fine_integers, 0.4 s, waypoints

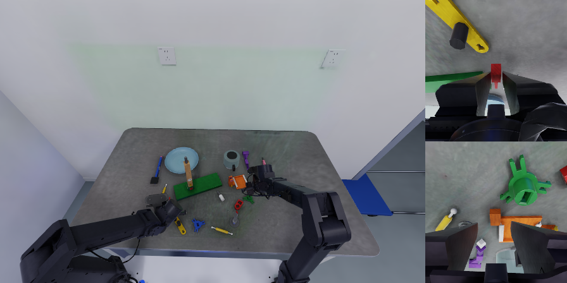R 393 -239 43, 47 14 -87, -27 96 1, 40. L 255 170 51, 59 9 -80, -16 99 -1, 13. Camera -75 -39 849, 70 1 -71, 2 -100 0
39344,-23948,4335,-3499,26077,1007,4012,25484,16980,5052,-2120,24964,504,1337

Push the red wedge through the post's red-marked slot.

39314,-23976,4243,-3535,26082,996,3929,25815,12501,5981,-3803,24629,1399,0
